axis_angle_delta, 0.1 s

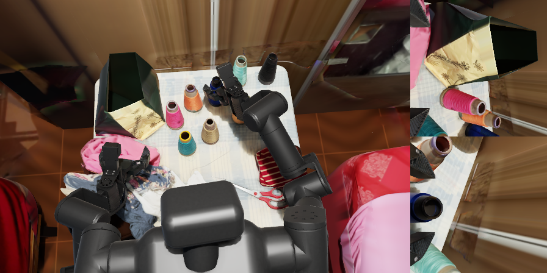R 604 -91 166, 68 28 -68, 38 -93 0, 79. L 363 223 230, 78 -12 -62, -16 -99 0, 108. Camera 27 -20 1331, 30 -1 -95, -7 -100 -1

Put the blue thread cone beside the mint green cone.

right position: 0.9 0.7 -2.3; rotation: -0.24 0.87 0.43 0.5; gripper: 8.0
